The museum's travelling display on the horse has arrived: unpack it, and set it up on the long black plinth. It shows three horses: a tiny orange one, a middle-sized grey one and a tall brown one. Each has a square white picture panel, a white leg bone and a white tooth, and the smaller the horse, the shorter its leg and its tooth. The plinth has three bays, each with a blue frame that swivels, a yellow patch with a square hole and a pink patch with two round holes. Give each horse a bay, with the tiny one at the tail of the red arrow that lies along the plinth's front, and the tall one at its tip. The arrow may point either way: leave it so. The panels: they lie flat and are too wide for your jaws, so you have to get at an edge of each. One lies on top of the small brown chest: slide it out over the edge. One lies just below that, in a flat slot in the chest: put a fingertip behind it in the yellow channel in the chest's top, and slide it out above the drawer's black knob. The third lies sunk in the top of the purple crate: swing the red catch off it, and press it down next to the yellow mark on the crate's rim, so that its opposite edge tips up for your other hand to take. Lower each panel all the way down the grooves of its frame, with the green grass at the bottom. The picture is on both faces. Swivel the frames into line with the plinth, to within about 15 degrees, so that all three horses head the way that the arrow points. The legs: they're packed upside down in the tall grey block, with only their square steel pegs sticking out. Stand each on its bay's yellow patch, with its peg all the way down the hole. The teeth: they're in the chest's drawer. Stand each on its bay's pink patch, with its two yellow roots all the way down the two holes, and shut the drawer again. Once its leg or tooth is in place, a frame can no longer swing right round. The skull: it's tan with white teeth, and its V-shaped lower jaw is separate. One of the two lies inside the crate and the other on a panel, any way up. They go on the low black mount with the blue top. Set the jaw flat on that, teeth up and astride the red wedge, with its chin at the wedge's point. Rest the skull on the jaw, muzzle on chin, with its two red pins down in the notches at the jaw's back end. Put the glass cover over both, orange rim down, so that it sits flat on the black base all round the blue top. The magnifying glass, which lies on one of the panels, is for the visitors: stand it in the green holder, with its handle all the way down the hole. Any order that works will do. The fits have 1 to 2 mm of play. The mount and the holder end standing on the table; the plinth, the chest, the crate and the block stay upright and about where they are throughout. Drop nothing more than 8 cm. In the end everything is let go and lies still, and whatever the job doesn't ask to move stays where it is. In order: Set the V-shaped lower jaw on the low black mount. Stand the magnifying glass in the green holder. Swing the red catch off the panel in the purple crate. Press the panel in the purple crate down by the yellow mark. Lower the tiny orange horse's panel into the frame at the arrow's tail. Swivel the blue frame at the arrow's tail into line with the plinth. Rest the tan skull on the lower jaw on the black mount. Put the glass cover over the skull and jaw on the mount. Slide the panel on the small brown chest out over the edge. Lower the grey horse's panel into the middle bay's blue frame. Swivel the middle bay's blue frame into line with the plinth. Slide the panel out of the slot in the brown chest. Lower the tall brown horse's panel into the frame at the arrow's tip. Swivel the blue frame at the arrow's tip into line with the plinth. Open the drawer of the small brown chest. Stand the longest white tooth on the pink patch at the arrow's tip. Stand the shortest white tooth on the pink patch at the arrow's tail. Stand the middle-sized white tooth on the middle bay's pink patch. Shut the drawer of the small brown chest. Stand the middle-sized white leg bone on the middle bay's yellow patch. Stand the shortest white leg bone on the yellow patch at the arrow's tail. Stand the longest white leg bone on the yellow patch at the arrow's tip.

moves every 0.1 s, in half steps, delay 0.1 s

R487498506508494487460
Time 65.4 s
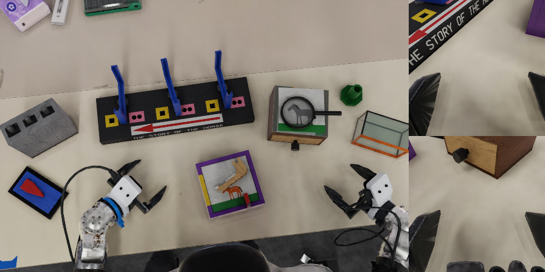C574 R574731295440541568577506564081e575701227 L468733295560540569571511431082e444707217

R472496513515488476460
R460492515520484466460
R456492515523482465469
R456492515525482465481
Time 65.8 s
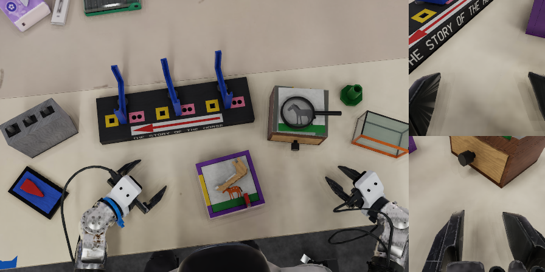C574 R570731297441544568572490568030e575701226 L468733295560540569572511431082e444707217

R456492515525482465493
R456490511527482465500
R457490509527480465500
R457490509528480467500
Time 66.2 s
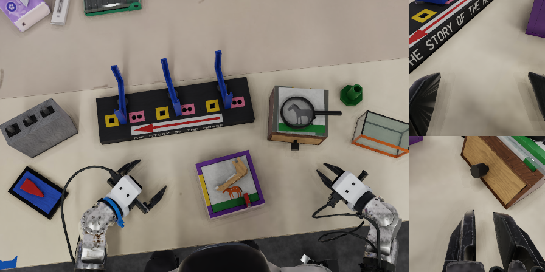C574 R563729299444546569560466572017e574702224 L468733295560540569572511431082e444707217

R457490509528480467500
R455490504528480469500
R455490502528480469500
R458492501530480471500
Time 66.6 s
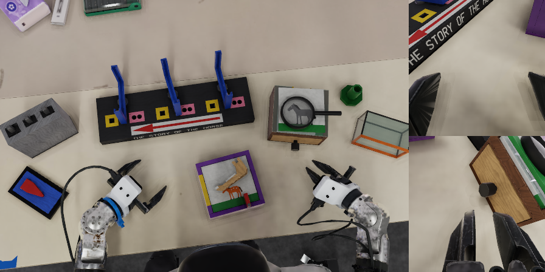C574 R556728300445546570544444571017e573703224 L468733295560540569572511431082e444707217

R458492501530478471500
R458492499530476473500
R456490497531476474500
R458488495531474476500
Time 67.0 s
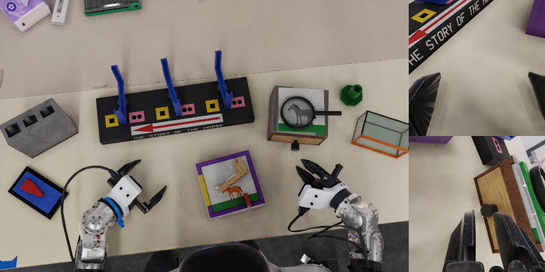C574 R550727300444543571524427564017e571704224 L468733295560540569572511431082e444707217

R458488495531474478500
R459486493531472480500
R461488491531472480500
R461488489531470482500
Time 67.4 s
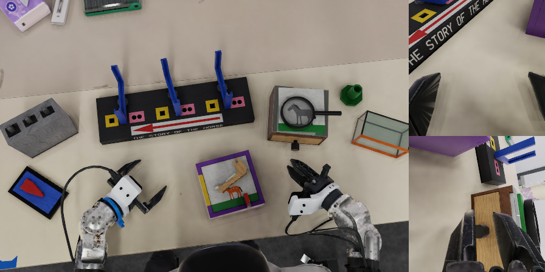C574 R544725300439538570504414551017e571704224 L468733295560540569572511431082e444707217

R463486487530468484500
R466486486528468485500
R467484486528468485500
R470484484528466485500
